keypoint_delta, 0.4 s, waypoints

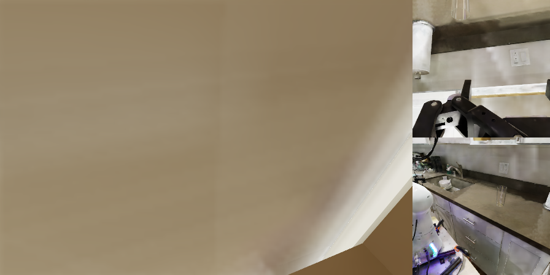R -194 497 1001, 78 61 10, -11 -2 99, 87. Camera 997, 0 58 82, 100 0 0

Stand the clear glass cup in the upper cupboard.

R663569463488516498479520506
